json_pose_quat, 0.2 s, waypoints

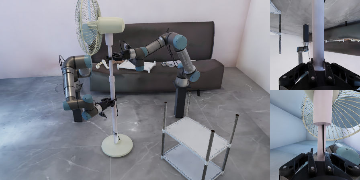R -457 145 597, -38 93 -1, 93 38 0, 37. L -447 128 220, 75 -66 0, 66 75 0, 37. Camera -2048 6 1205, 87 -3 -49, -5 -100 -2
{"right": {"position": [-0.457, 0.145, 0.597], "rotation": [0.585, -0.397, -0.588, -0.392], "gripper": 0.037}, "left": {"position": [-0.447, 0.128, 0.220], "rotation": [0.662, 0.248, 0.663, -0.248], "gripper": 0.037}}

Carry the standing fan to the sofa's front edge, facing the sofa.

{"right": {"position": [-0.458, 0.143, 0.610], "rotation": [0.589, -0.394, -0.586, -0.393], "gripper": 0.000}, "left": {"position": [-0.446, 0.129, 0.229], "rotation": [0.662, 0.248, 0.662, -0.247], "gripper": 0.000}}
